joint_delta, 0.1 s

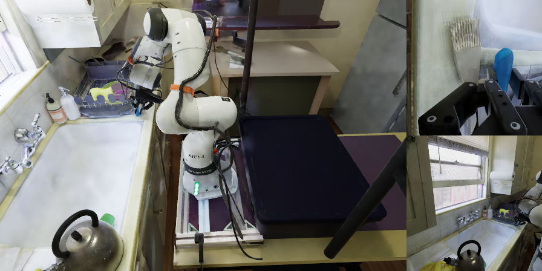R joints -82 40 23 -115 29 158 -13, 351 -518 29, 41 7 -91, 89 18 42, 20. Camera -13 617 852, -1 -75 -67, -100 1 0

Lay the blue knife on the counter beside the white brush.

R515506488509495497521480
